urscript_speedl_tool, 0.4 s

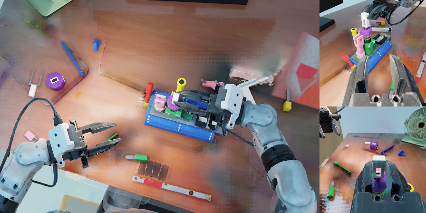R 42 807 204, -96 5 26, 26 1 97, 17. L -95 805 131, 93 16 32, 33 -6 -94, 29. Camera 961, 0 97 23, 100 0 0

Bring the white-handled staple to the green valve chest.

speedl(in_tool([-0.015, 0.001, 0.001, 0.00, 0.00, 0.00]), a=5) # right
rq_move(255) # right
speedl(in_tool([0.000, 0.000, 0.000, 0.00, 0.00, 0.00]), a=5) # left
rq_move(166) # left
